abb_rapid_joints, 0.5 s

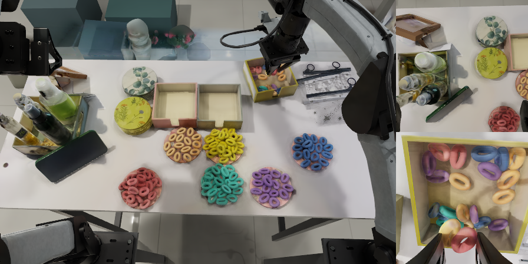R joints 22 144 140 -85 -3 4, 447 -117 89, 0 6 -100, 31 -95 -6, 28. L joints 13 76 98 -84 7 12, 273 352 325, 49 -1 -87, -1 -100 0, 98. Camera -23 52 679, 43 4 -90, 3 -100 -2
T_ROB_R: MoveAbsJ [22.1,143.9,140.1,-85.0,-3.5,4.1], vmax, fine, tool0;
T_ROB_R: g_MoveTo 27.9;
T_ROB_L: MoveAbsJ [13.0,76.2,98.3,-83.6,6.8,11.8], vmax, fine, tool0;
T_ROB_L: g_MoveTo 98.2;

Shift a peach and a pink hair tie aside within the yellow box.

T_ROB_R: MoveAbsJ [17.8,149.4,136.7,-78.0,-9.1,-0.5], vmax, fine, tool0;
T_ROB_R: g_MoveTo 24.6;
